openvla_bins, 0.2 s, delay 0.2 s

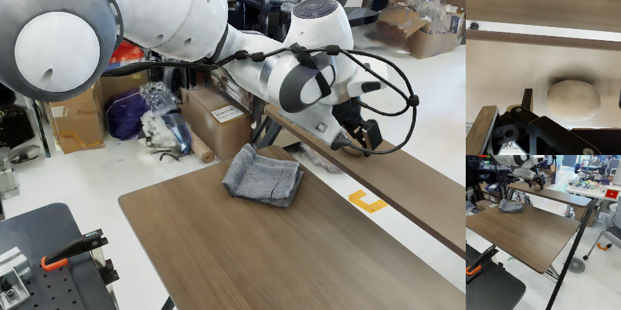R 248 -22 895, 36 59 72, -59 -45 67, 88. Camera 625, 0 -83 -55

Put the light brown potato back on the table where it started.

128 128 128 128 128 128 243
